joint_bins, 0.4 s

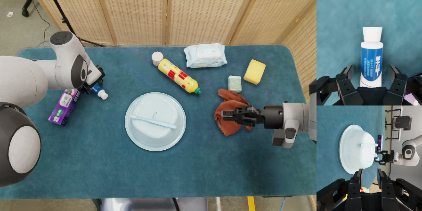R joints -29 11 4 -135 62 101 78, 459 -240 199, 12 90 -42, 6 41 91, 27. L joints 7 38 -2 -107 1 145 88, 631 303 23, -1 -1 -100, -78 63 0, 66. Camera 233 -19 837, 37 3 -93, 6 -100 -1

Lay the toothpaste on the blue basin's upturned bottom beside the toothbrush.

128 128 128 128 128 128 128 84 128 128 128 128 128 128 128 197
